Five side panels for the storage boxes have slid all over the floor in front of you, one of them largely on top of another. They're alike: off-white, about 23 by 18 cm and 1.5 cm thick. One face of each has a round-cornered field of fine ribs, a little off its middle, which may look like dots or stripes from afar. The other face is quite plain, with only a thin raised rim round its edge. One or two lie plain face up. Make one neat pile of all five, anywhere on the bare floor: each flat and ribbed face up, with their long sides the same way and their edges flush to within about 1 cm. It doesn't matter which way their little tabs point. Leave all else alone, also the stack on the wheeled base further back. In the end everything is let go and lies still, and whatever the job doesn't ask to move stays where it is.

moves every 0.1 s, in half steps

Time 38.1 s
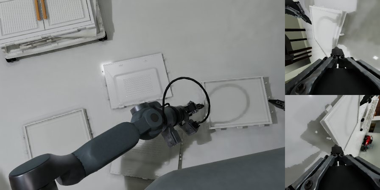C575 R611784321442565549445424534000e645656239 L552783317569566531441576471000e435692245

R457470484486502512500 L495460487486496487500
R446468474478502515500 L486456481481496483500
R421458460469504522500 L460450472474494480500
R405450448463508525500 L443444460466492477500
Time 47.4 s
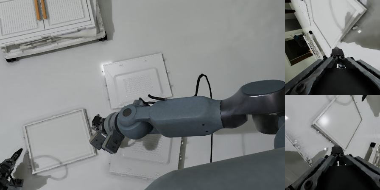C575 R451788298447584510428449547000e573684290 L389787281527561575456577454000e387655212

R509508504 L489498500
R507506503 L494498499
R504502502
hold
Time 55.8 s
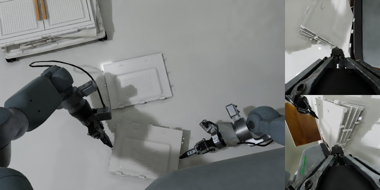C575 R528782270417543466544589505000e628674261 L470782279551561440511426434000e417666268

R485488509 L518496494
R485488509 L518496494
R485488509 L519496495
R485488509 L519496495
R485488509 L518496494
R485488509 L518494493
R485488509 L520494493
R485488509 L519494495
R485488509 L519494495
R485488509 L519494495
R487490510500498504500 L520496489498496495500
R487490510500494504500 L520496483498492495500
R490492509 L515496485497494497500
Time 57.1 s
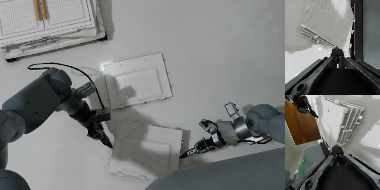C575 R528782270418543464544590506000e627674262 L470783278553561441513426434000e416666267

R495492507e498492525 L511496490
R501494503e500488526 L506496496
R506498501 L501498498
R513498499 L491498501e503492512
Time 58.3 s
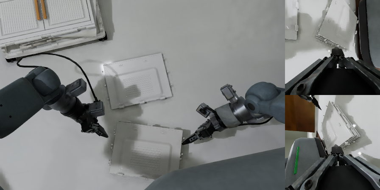C575 R529775283427556461535580549000e629664275 L467777289555574461514446417000e402654262

R491502622546470500500 L487502581532496501500
R495514628544470499500 L483510584530496502500
R496520636542472498500 L484514589530496502500
R500526637543474497500 L480522592530494502500
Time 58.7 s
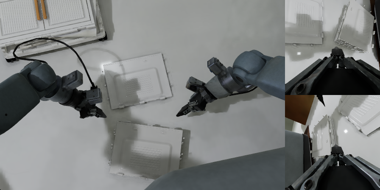C575 R526778309434567466519559579000e619664287 L465779307555581480515467407000e401653262

R503528636543474497500 L480524592530494502500
R503530630543472497500 L478530586530494502500
R503532630545472497500 L480532583532494503500
R505532615545472497500 L478532571532494503500
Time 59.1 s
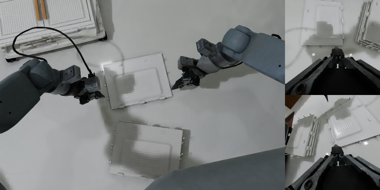C575 R523784334440577476499529596000e607665296 L462784326555584502518491402000e403656263

R509530602544472495500e447510523 L480530561530496502500
R510524572535478495500e467508512 L482524542523496501500
R505514554527484498500 L486518529519496502500e502520481
R511512531520488498500 L487514514513496501500e497516481
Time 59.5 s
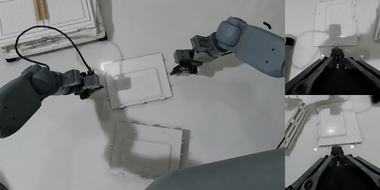C575 R523788347444582487483505598000e600666299 L461788335554582518519509402000e404660261

R511508520514492497500 L489510506509496499500
R510506507507496499500 L488506502
R507502503 L490504498
R509502499 L492504499
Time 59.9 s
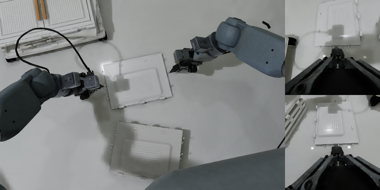C575 R523788349444582489481500598000e600666300 L461788336554581521520512403000e404660260

R511502500 L490504498
R511504500 L490504498
R511504500 L490504498
R508504501 L492502499
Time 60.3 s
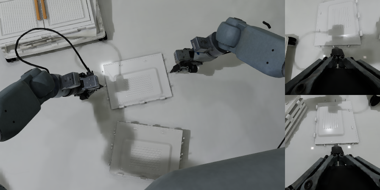C575 R524789349445583489481500598000e600666300 L460788336554581521520512403000e404661260

R508502501 L494502498
R504502500
hold
hold
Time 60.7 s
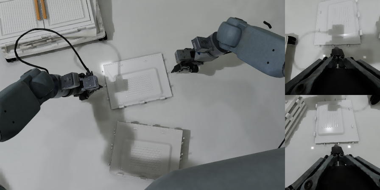C575 R524789349445583489481500598000e600666299 L460789336554582521520512403000e404661260

hold
R496516498 L504516502
R493530497 L507530503
R494534493 L513532501
R499530497 L508528501
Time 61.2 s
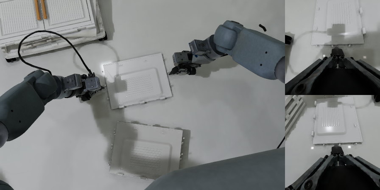C575 R523794349445583489481500598000e596669299 L461794336554582521520511403000e408664261

R494516499 L510516502
R486506496 L516506503
R485500496 L521498502
R483498493 L523496501
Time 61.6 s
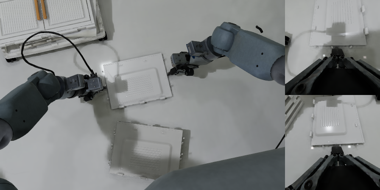C575 R521795348445583489481500598000e594670299 L463795337553582521521511403000e409665262

R485498494 L521494502
R485496496 L518494503
R486496496 L519494502
R486496496 L519494502
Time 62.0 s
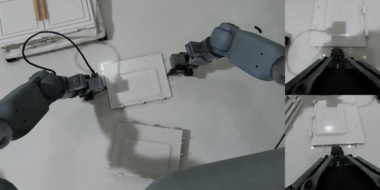C575 R521795348446584490482500598000e594670299 L463795337553582521521511403000e409665262

R486496496 L519494502
R486496496 L519494502
R486486496 L519484502
R486476496 L519474502
R487460499 L519460502
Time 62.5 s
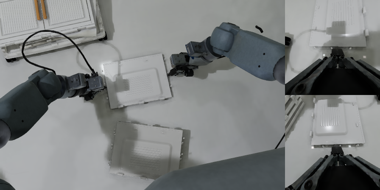C575 R521793347446584489481501598000e597668299 L463793337552583521521511403000e407663261

R486450503 L517452501
R486452503 L518454503
R484458502 L516460503
R486474503 L518474503
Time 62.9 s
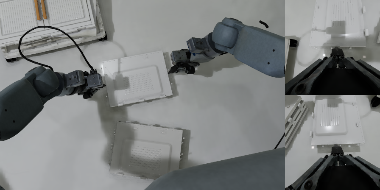C575 R521786347446584489481500598000e602665300 L463786336552583521521511403000e403659260

R486484503 L516486503
R487490501 L516492503
R487492501 L516492503
R487492501 L516492503
R487490501 L516492503
R487492501 L516492503
R487492501 L516492503
R487492501 L516492503
R487492501 L516492503
R487492501 L516492503
R487492501 L516492503
R487492501 L516492503
R485480500 L516480503
R485466500 L518466503
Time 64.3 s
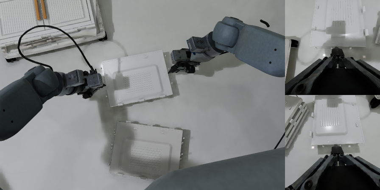C575 R521784347447584489481501598000e604663299 L463784336552583521521511403000e402658259

R487458479499502502500 L520458489501504498500
R490456459499504502500 L523456473501508498500
R492462418500508504500 L524464443501512498500
R493468388500510504500 L525472421500516496500
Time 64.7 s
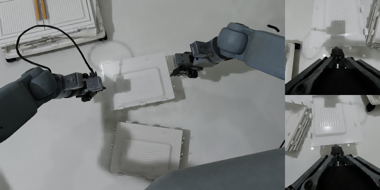C575 R523778339447584494488499599000e616659294 L464777329553583518516512402000e396653255

R495478361497510503500 L527480407499518497500
R492478362498510506500 L525484406499516497500
R495482361498510506500e562498426 L528486405500516496500e475490457
R496484361497512503500e556500426 L528488403500518496500e478492456
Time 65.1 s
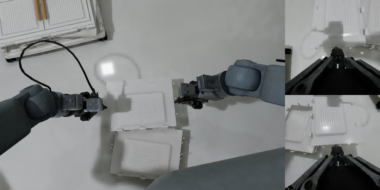C575 R525775314446584500498499600000e630657281 L466775311555583512505511401000e390649247

R495484365498514504500 L530490404499518497500
R494486367498512506500 L529490406499516497500
R495488365496512505500 L531494402500516496500
R495490365497512503500 L531496398500518496500
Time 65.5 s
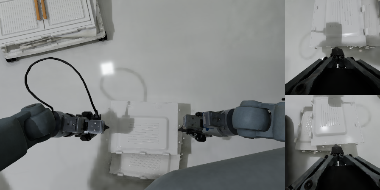C575 R527774289446584506510499600000e638655269 L468774293555583507494512401000e386646240

R493492384498510504500 L532496411498516495500
R492494403498508506500e514506456 L530496426498512495500
R491494435498506504500e508508466 L527498446500510496500
R490494457 L523500456497508497500
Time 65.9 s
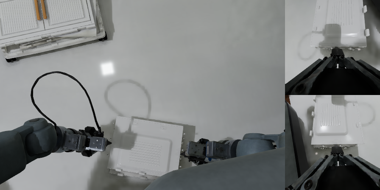C575 R528775272447584508515501599000e641656262 L470775282556583503487512402000e385645236

R488492486 L520498474497504497500e500508489
R487492499 L519496482e500508489
R486490503 L518494488
R486490503 L517494490
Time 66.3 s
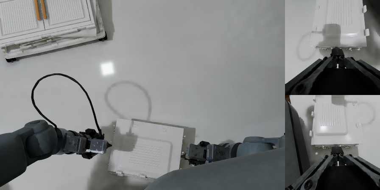C575 R529776270447585508516501599000e641656261 L470775281556583502487511402000e385646235

R486490503 L518494488
R486490503 L518494488
R486490503 L518496488
R486490503 L518496488
R486490503 L518494488
R486490503 L518494488
R486490503 L517494490
R486490503 L517496490
R486490503 L518496488
R486498503 L516504487
R486506503 L516512487
R488514503 L517518486
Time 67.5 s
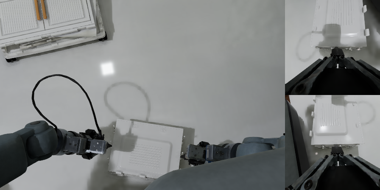C575 R528777270447584508516501599000e641657261 L470777280556583502487511402000e385647235

R489514504 L519518486500500496500
R492510503 L514514487
R493506501 L509510489
R500502500 L502504494
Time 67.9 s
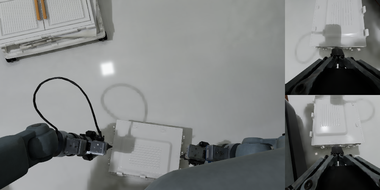C575 R528780271446584508516500599000e640658261 L470780280556582503488512401000e386648236

R505502498 L497502497
R514502497 L489500500
R523502497 L481500503
R530480496 L473476506497500503500
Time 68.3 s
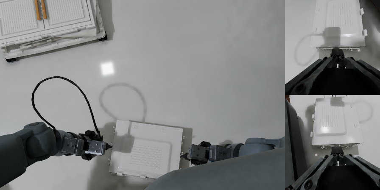C575 R530778271444583509516500599000e642655261 L469778279558581501486511402000e386647235

R535458495 L464456508494500504500
R545430496 L455426518490500502500
R556414500 L446412518486500503500
R559436504501500498540 L441434525489500504540
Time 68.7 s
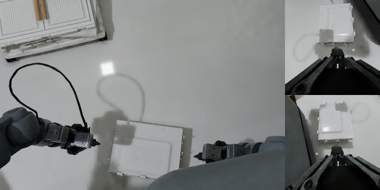C575 R539764269445583508515501599004e648642259 L461764281557582493486501401004e382639232

R554462501500500500540 L447464523489500504540
R536488502501502498540 L465490511492500503540
R519502502502502496540 L478502510498498504540
R507504499501500498540 L491504501499498502540
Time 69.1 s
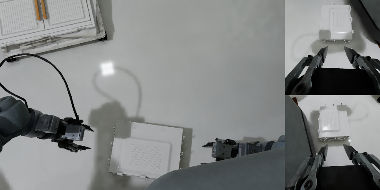C575 R543760270444583509516500599060e651634257 L456761283556582489485497401061e381637232

R510506498499500497540 L492504499499500502540
R510506498499500497533 L492504499499500502533
R509506499501500498520 L494504499499498502520e499506491
R509506499501500498508 L494504499499498502509
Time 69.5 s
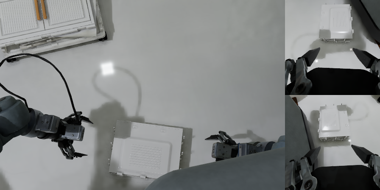C575 R544761270445583509516500599100e651634257 L456761283556582489486497401101e382637232

R507504499 L496502498
R504502500 L496502500
L496500500
hold
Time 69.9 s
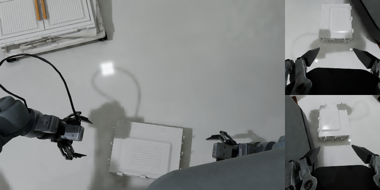C575 R544761270445583509516500599101e651634257 L455761283556582489486497401101e382637232

hold
hold
hold
hold
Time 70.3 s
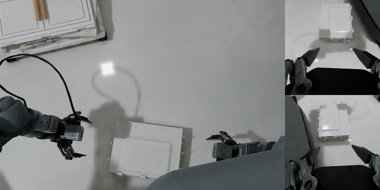C575 R544761270445583509516500599101e651634257 L455761283556582489486497401101e381637231

hold
hold
hold
hold
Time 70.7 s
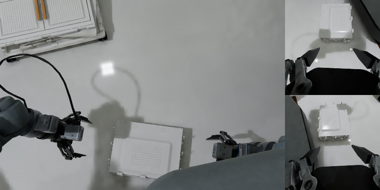C575 R544761270445583509516500599101e651634257 L455761283556583489486497401101e381637231

hold
hold
hold
hold
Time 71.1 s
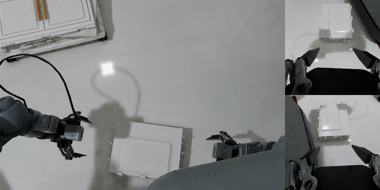C575 R544761270445583509516500599101e651634257 L455761283556583489486497401101e381637231

hold
